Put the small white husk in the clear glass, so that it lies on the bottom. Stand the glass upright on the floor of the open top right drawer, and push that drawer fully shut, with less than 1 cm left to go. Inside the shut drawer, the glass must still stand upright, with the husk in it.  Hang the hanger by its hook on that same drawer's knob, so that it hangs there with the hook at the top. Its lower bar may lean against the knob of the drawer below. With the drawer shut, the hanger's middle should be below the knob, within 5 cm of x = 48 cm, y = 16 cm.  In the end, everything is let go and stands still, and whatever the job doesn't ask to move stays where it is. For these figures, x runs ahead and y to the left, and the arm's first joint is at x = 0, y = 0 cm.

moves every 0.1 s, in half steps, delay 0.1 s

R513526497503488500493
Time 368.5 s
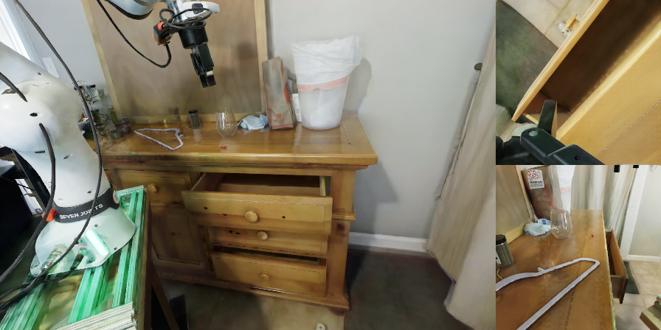C527 R466529435515598491464514592087e366443364

R526554491504476502493
R532564489504470502495
R538578486505466503492
R542582488507462502492
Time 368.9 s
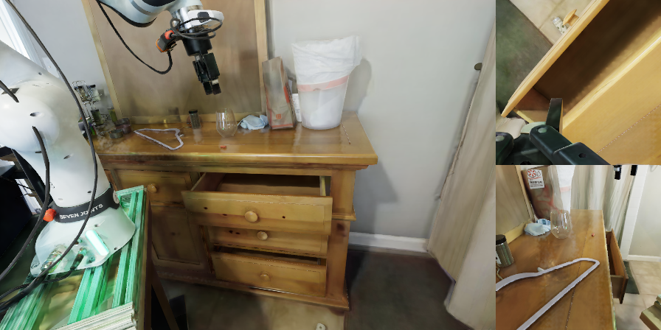C527 R468536433516599494456513589078e368442364

R539574491507464502494
R541576489507462502493
R542578491507460502493
R539570491506462500495
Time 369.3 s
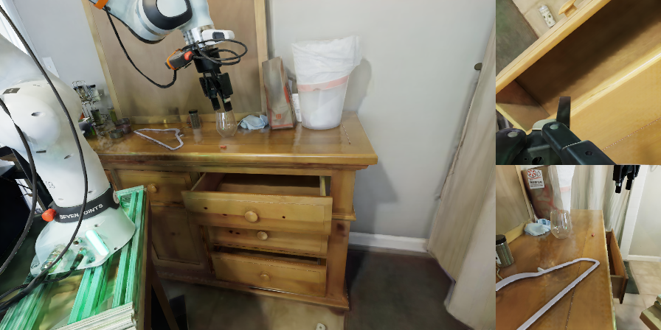C527 R474547431515599500441509580066e374440365

R540576492504462502492
R543580492506460500492
R540572492506462500495
R542578491506462500493
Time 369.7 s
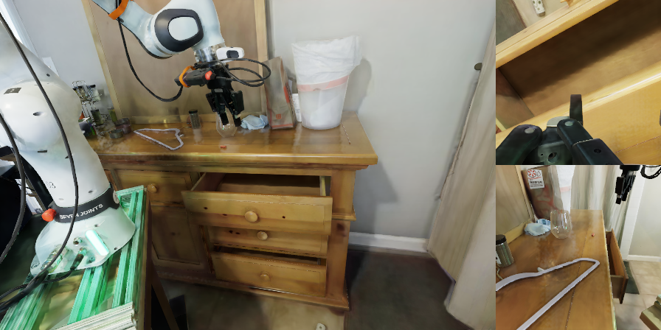C527 R479558429514599505428506569056e384439367

R545580491507460502493
R540574495507464502495
R541578496508462504493
R544582497508460504492
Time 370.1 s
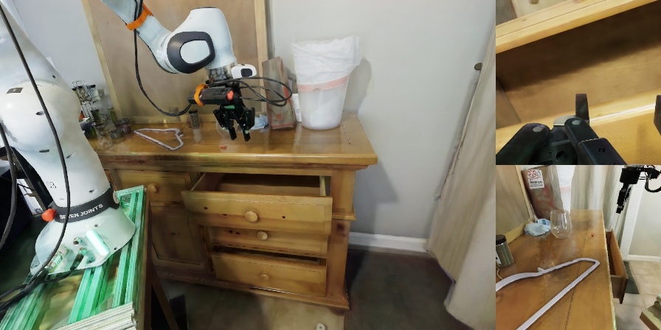C527 R485569427511599510416504555048e396438370

R543572501507464502492
R547578503508464501492
R549582506508460501493
R543572508508466501495
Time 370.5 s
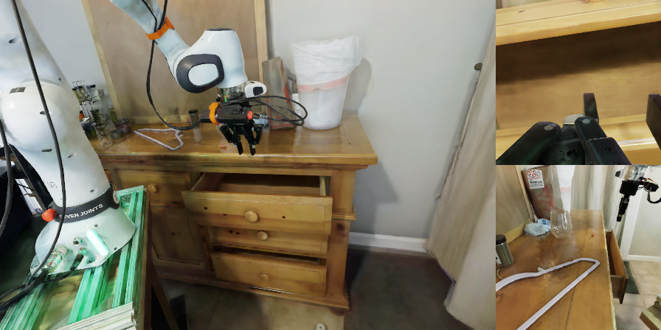C527 R488581425507599515408501538036e408440375

R543578508504476499500
R543584511503484497500
R537572510503490497500
R531580515502494499500
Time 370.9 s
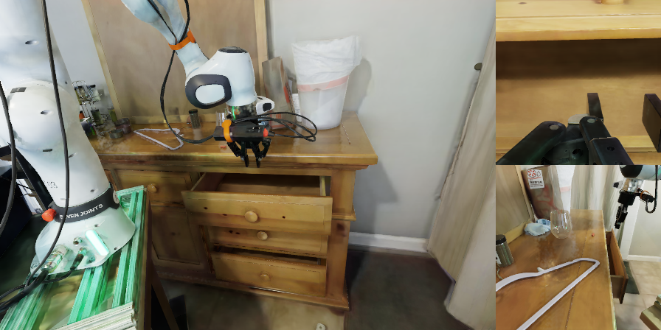C527 R492592425504598517404499527033e419443381

R528586518
R527574516
R527580516
R527586516
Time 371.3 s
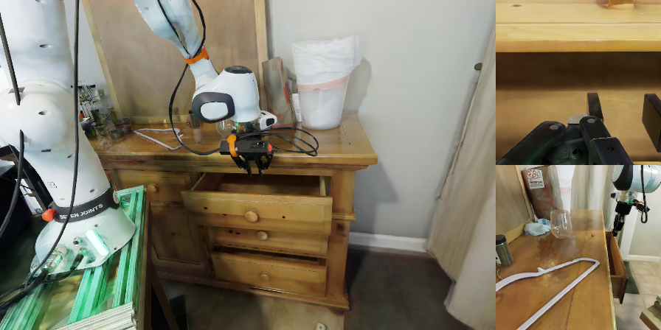C527 R493603426504598517403499526033e429449387

R527574514
R524574513
R525572511
R524566506
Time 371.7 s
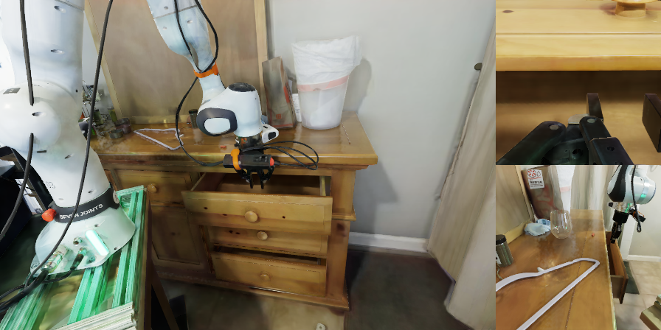C527 R493614427503599517403499525033e439456390

R521560500
R517542486
R513524476
R509508464
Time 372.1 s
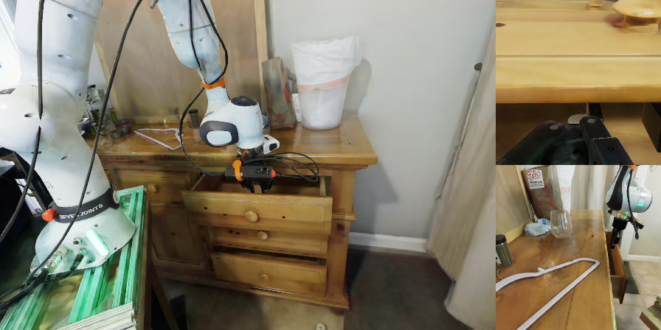C527 R493622426503599517403499525033e446462390

R505500454500500497500
R497498437493500498500
R492498426490500498500
R488496424489500499500
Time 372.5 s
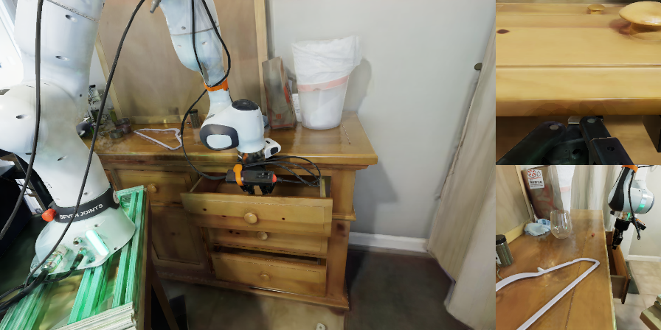C527 R493624423503598517403498525033e448462388

R490492438490498498500
R490490445490498498500
R491488452492498499500
R494488455492498499500
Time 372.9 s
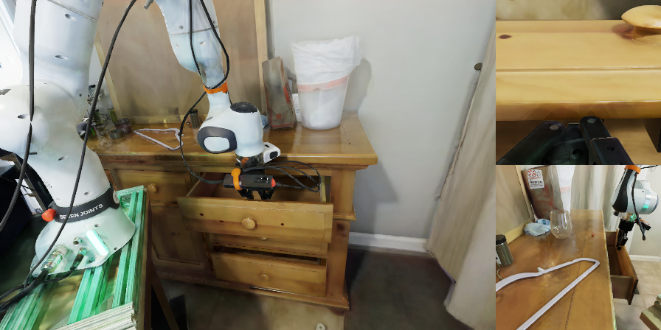C527 R492624416502599514404499526033e448462388

R492488457492498499500
R494486458493498501500
R494486458493498501500
R494486458493498501500
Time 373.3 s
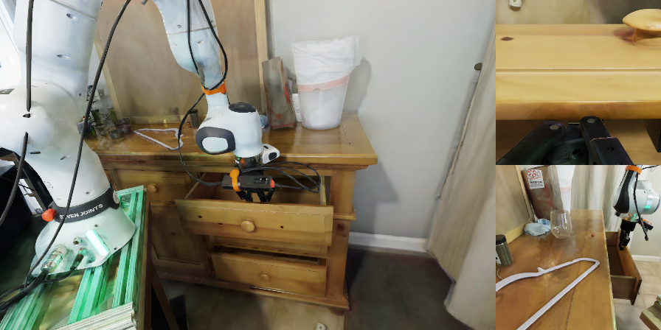C527 R491625413503599511403500526033e447461389

R493486464
R495486470
R496486477
R497486481
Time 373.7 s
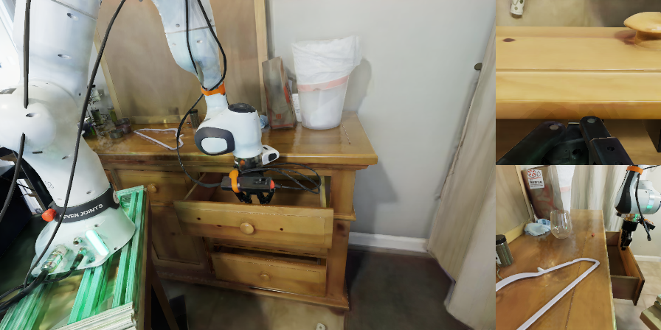C527 R491625410502600509403500525033e446461389

R497486481
R497486481
R499486483
R498486488
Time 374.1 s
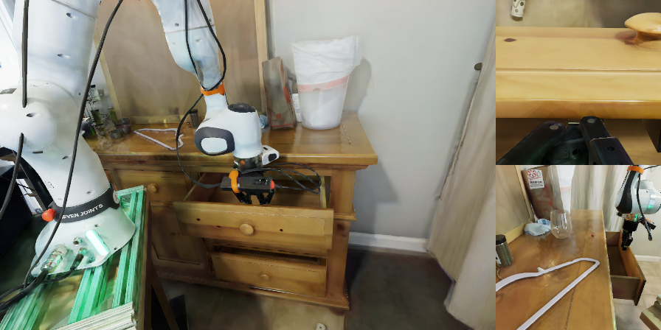C527 R491624409502600508403500524033e446461389

R499490496
R498494501
R497500505
R497502505
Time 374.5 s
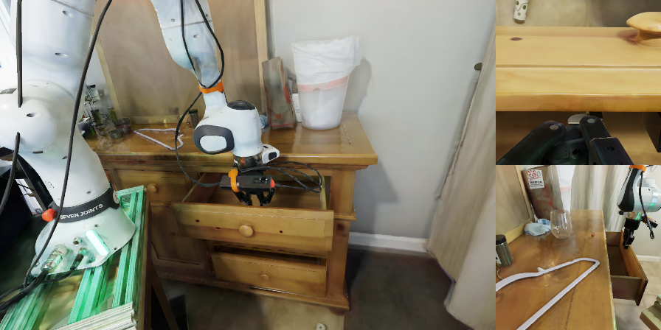C527 R491623407502600508403500525033e444459388

R497502505
R498502504
R500502506
R500502506
R501502504
R501502504
R503502503
R503502503
R503502503
R503502503
R503502503
R503502503
R503502503
R503502503
R503502503
R504502502
R504502502
R504502502
R503502500
hold
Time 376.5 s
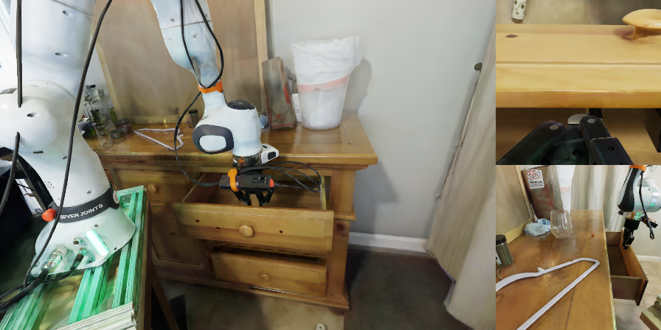C527 R490623408502600508403500525033e444459389

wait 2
R502460514
R502416530
R489372540496500501500
R475340545494500502500
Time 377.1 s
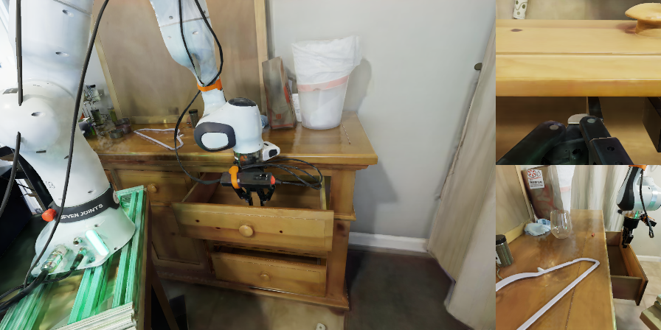C527 R492619410502600507403500525033e441457389

R466366534
R449366527497502503500
R443368519495502504500
R441360529494502505500
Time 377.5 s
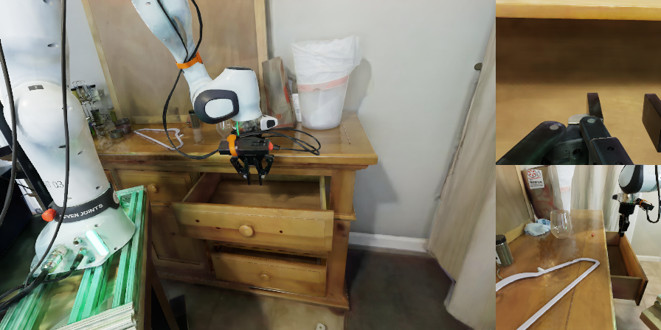C527 R491601417502600503403501524033e424447387

R438350544495502504500
R436356567500504503500
R439364583503506500500
R442378599506508500493
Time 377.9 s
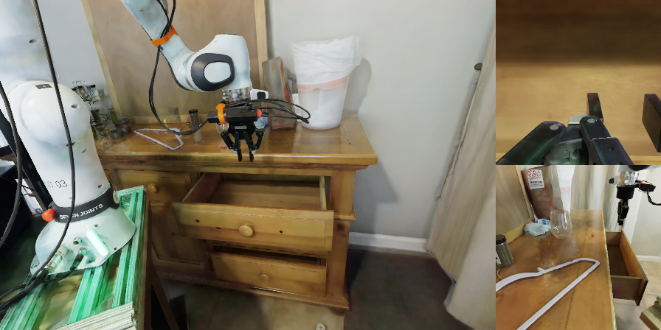C527 R485582424501600500403501526033e411440376

R447392608504508499493
R451402612503508500493
R453406615503508500500
R457422607503506503494
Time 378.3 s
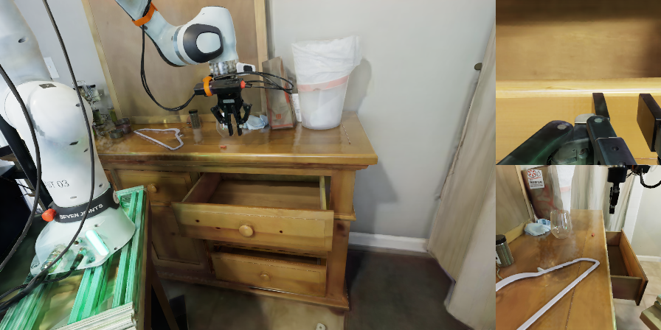C527 R479566441502600502404502530025e403438371

R459434597503506503500
R459444587504506505500
R466464562504506505500
R460476565502504506500
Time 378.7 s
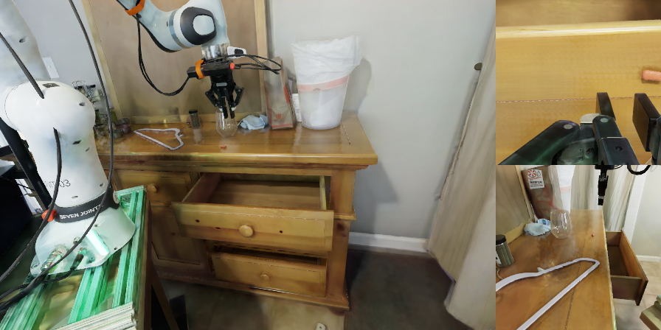C527 R475556455505600503405503532021e401438372

R453486571502504506500
R444490586504504507500
R451494570502504509500
R449498569501504507495
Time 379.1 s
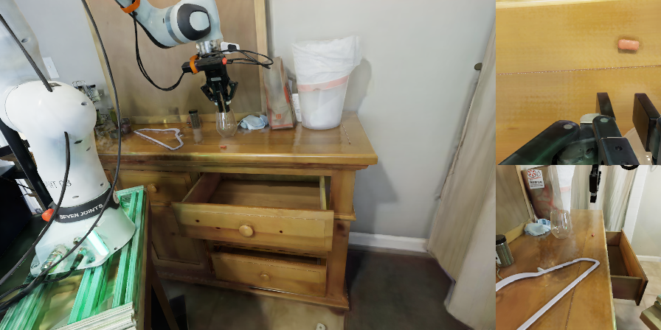C527 R470553464505600504406504534021e401438374

R447500571501506507495
R438500581502506506500
R448500565502504506500
R443500566502504506500
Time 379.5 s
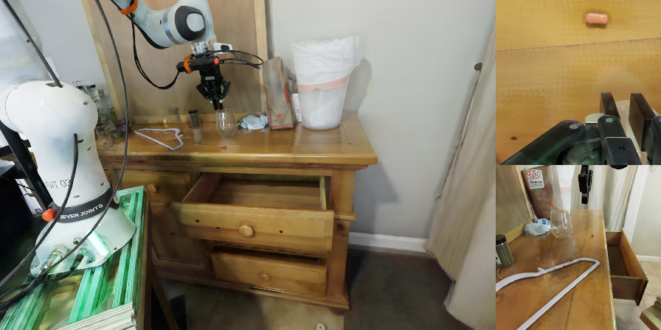C527 R463553474505600505407503536015e402439378

R440500569502504506500
R434500577502506506500
R445500562502504506500
R439504562502504506495
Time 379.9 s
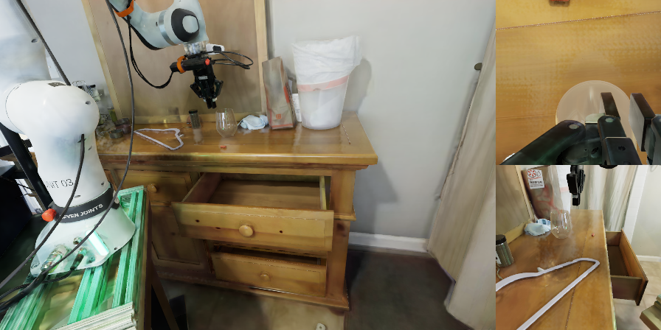C527 R456553483506600506408503538015e402440382

R437508561502504506495
R427510569504504505500
R440508556
R440520556503504503500
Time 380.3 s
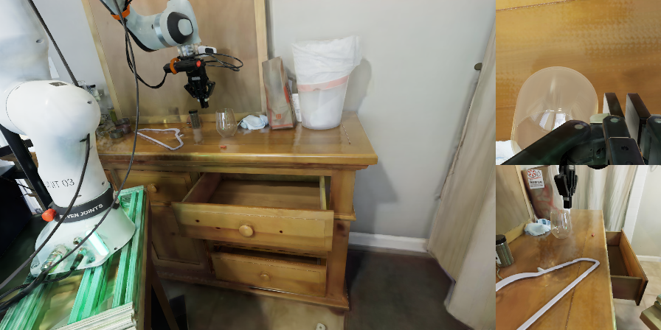C527 R447554491505600506408502540010e403440385

R440530553
R434542558504504502500
R448534547
R449542545503504500494
